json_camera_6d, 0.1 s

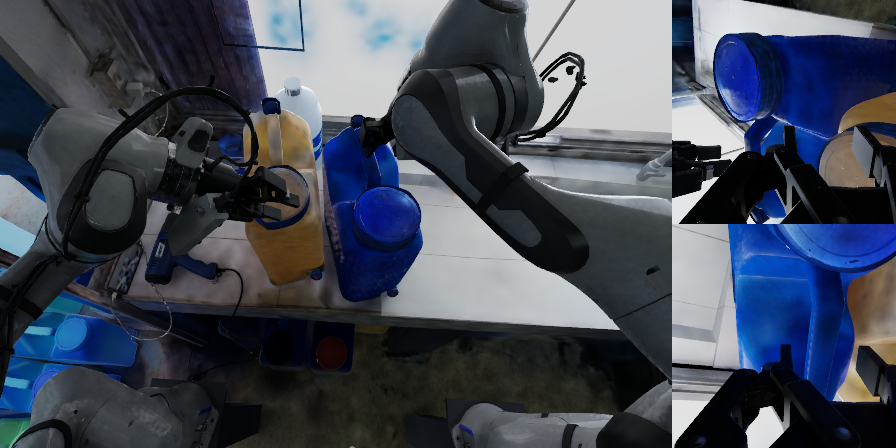R 91 -142 703, -25 31 92, -95 8 -29, 57. L -91 -28 640, 73 23 64, -67 40 62, 51. Camera 1034, 1 -44 -90
{"right": {"position": [0.091, -0.142, 0.703], "rotation": [0.161, 0.947, -0.278, -0.955, 0.078, -0.288], "gripper": 0.057}, "left": {"position": [-0.091, -0.028, 0.640], "rotation": [0.117, 0.886, -0.448, -0.669, 0.403, 0.624], "gripper": 0.051}}

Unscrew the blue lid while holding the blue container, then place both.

{"right": {"position": [0.083, -0.145, 0.696], "rotation": [0.159, 0.939, -0.305, -0.950, 0.061, -0.307], "gripper": 0.057}, "left": {"position": [-0.044, -0.036, 0.643], "rotation": [0.051, 0.896, -0.441, -0.648, 0.366, 0.668], "gripper": 0.051}}
